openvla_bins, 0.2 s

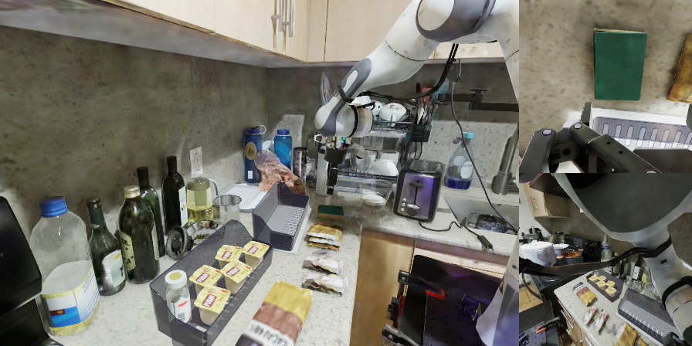R 262 64 1027, -8 95 32, -20 30 -93, 87. Camera 487, 1 -95 -31

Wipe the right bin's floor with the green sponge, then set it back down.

134 143 139 128 132 122 255
